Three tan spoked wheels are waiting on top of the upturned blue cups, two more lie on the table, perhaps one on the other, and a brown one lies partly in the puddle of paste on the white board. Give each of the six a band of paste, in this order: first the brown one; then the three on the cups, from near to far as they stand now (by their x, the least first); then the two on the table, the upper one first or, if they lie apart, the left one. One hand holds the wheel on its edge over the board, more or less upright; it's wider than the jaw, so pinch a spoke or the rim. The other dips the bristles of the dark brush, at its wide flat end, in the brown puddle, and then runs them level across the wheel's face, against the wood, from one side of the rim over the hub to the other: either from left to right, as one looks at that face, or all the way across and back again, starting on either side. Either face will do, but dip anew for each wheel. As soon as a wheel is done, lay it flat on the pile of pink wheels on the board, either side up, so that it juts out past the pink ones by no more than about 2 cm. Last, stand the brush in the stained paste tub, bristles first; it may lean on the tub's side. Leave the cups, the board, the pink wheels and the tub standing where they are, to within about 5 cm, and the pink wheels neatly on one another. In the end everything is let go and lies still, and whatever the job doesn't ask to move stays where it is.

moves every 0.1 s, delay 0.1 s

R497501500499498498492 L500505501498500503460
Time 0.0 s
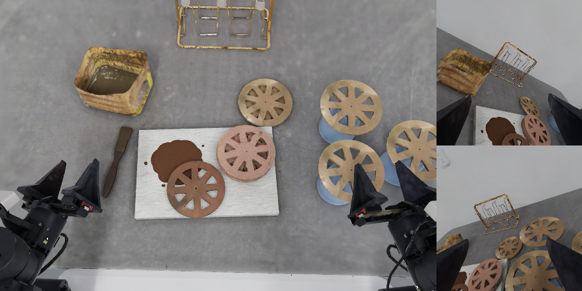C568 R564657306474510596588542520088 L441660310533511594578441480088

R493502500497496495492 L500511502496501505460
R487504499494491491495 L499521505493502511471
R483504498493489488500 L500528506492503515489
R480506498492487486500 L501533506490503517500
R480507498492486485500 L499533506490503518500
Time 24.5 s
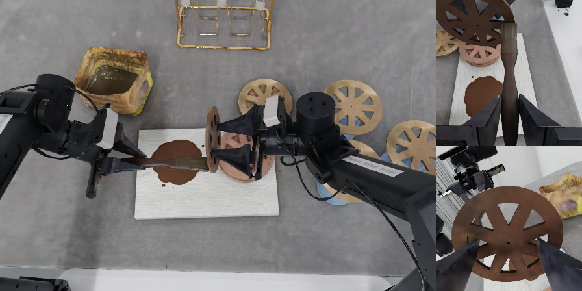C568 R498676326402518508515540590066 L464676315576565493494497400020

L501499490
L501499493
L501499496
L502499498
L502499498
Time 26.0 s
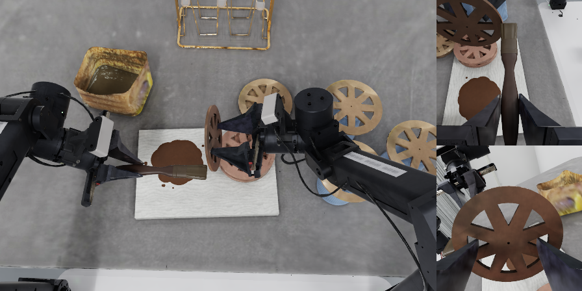C568 R498677327404526508517539591066 L462675312577564493494496400020

R509515500501496480490 L485504507498494514490
R511517499501496479490 L490505506497492517490
R511517499501496479490 L492505507497490518490
R510517498500496479490 L492505509497490517490
R510518498499495479490 L492504510498490517490
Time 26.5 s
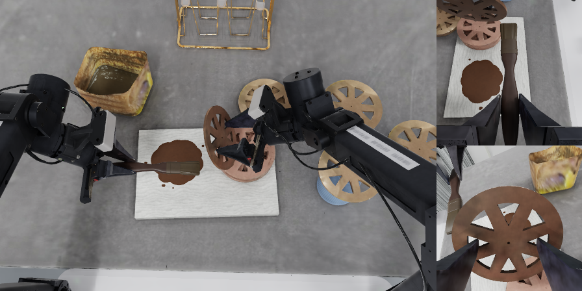C568 R502681329417555505525530592066 L460676313563578496503492400020

R510517498499495479490 L492504510498489518490
R510516498500495480490 L492504510498489518490
R510516497500496480490 L491503510498489518490
R511516498500496479490 L491504510498489518490
R511515498499496479490 L491504509498489518490
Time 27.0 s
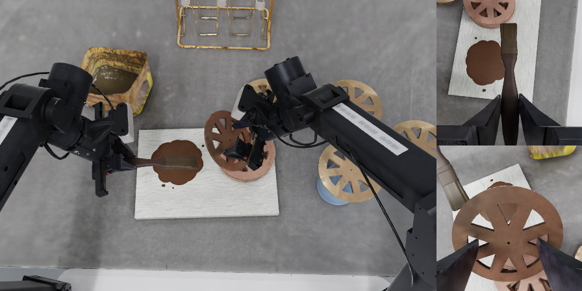C568 R506687331439579502527519594065 L459676315542591499518491402020

R511515498499496479490 L491503509498489518490
R511515498499496480490 L491503510498489518490
R511515498499496480490 L490503510498489518490
R511514499499496479490 L490502510499489518490
R511514498499496479490 L490502509499490517490
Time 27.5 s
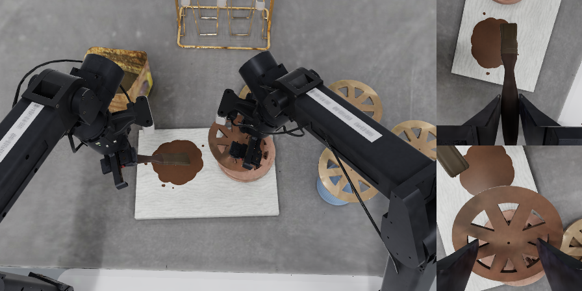C568 R510692332468595500527509596065 L458677317519598498532492406020

R512514498499497479490 L491502509499490517490
R512514498498497479490 L491502509500492514490
R512513498498497480490 L491501508501493512490
R511511497498497484490 L492500507501495508490
R509508496498498488490 L493500506502497505490
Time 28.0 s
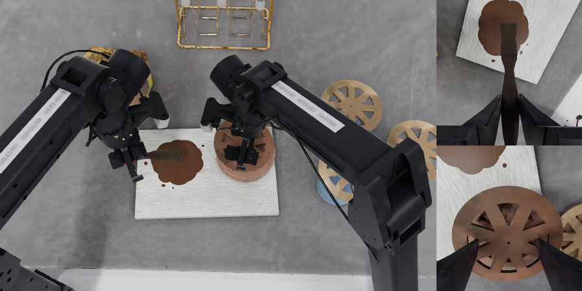C568 R513697334498600500523500597065 L457677319504600496541495409020

R505508496498499493490 L493501506502498504490
R502510495498500497490 L493501507502499503490
R501509495 L494500506502499503490
R501510495 L494501506502499503490
R501511495497500499490 L495500505502499503490
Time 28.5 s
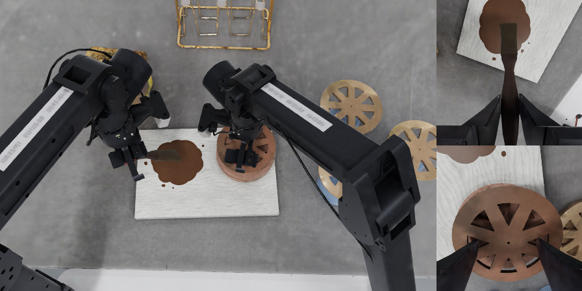C568 R514699334503600501522498598065 L457677319502600497541496409020

R502510495497500499490 L497500503
R502509495497500499490 L498500502
R502509495
R501509495
R502508495
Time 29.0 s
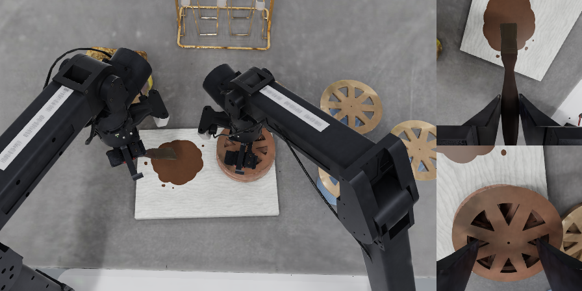C568 R514702334503600501522499598065 L456677320500600498542498409020

R502506495
R502505495
R502504495
R502504495
R501503495
R501502496
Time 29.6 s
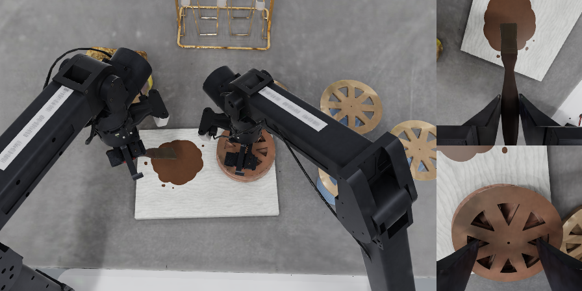C568 R514703333503600500522499598065 L456677320500600498542498409020

R500501498
hold
hold
hold
R500500500500500500517
R500500500500500500517
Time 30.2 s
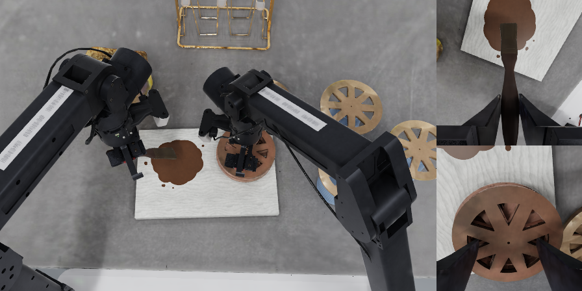C568 R514704332504600499522501598068 L456677320500600498542498409020

R500500500500500500513
hold
hold
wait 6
R500490500
R500479500
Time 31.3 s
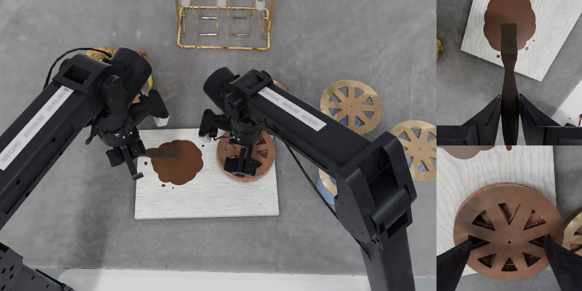C568 R514703333504600498522501598081 L456677320500600498542498409020

R507479497
R514483494
R524484491500501500500
R532483490
R528484491500501501500
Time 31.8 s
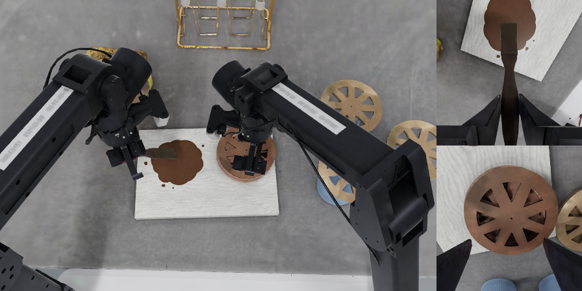C568 R522695330504600498523501597081 L456677320500600498542498409020

R528485491
R530486488499501501500
R531485489
R531484489 L502502500499499501490
R532485488500500501500 L504504500499498503490
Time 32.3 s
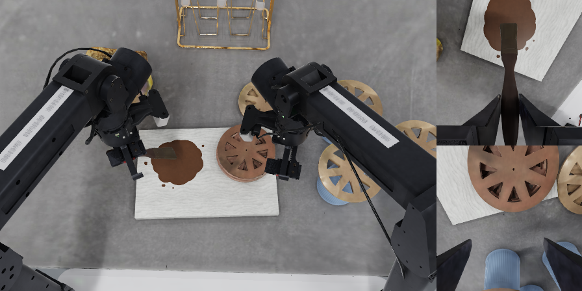C568 R535688325503600498525501597081 L456677320500600498543498410020

R531485488 L504505500498497503490
R531485488499501501500 L505507500497496505490
R532485487 L506509500496495506490
R531485487 L506509498496495507490
R518491491 L503505498498497504490
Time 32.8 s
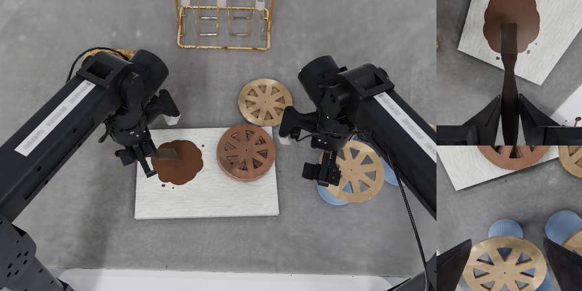C568 R551680320501600498528502596081 L459681321492599493548498412020

R515494492499500501500 L501504498499498503490
R516494492 L500505499
R517492492 L501506499
R513494493 L501506499499500502490
R511495494 L501505499
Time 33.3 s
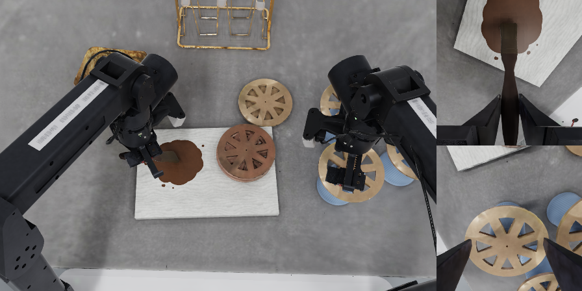C568 R558678317501600497528502596081 L459683321489599492550499413020

R509496494 L500504498
R506497495 L500503499
R506498496 L500503499
R507499496 L500504499
R507499495500501501500 L500504498
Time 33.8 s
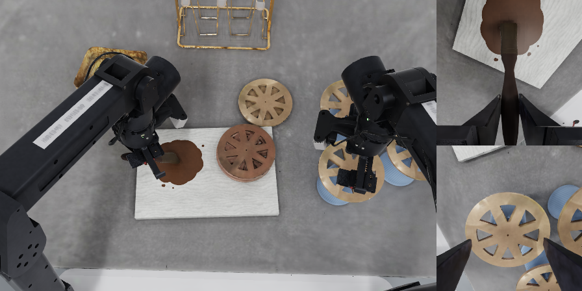C568 R561677316501600497528503596081 L460685321489599492550499413020

R506499495 L500504498
R504499496 L500503499
R502499498
R500499498
R500499498
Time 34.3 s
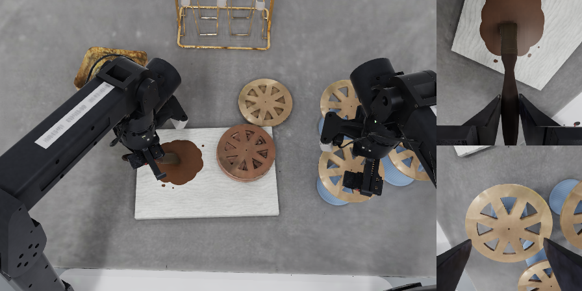C568 R563677315501600497529503596081 L460686321489599492550499413020

R500499498
R500499498
hold
hold
hold
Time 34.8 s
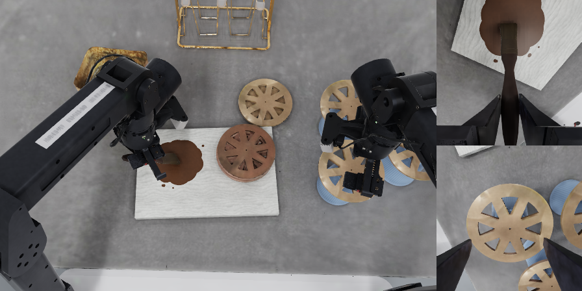C568 R563677314500600497529503596081 L460686321489599492550499413020

hold
R501502502 L500502499
R502505503 L500503499
R501511503 L500503499
R500515502 L500502499
R499515502 L501502499
R499512502
R499508502
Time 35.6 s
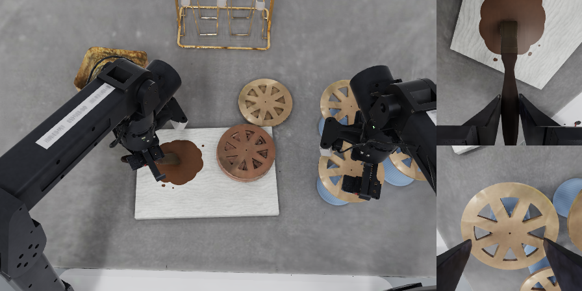C568 R563682314500600497529503596081 L459686320488599492550499413020

R499507502
R500508502
R500507502
R499506501
R499507501
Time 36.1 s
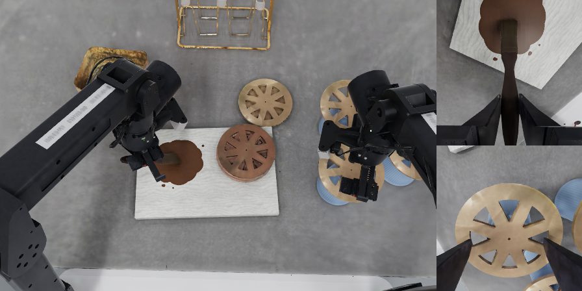C568 R563685315500600497529503596081 L459687320487599492550499413020

R499506501
R499503502
hold
hold
hold
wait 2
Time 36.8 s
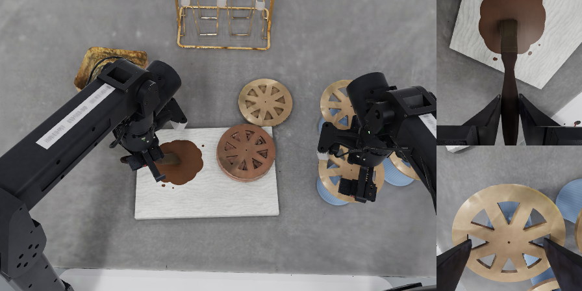C568 R563686315500600497529503596081 L459687320487599492550499413020

hold
hold
R500500500500499500471
R500500500500500500471
R500500500500500500483
R501500500500500500488
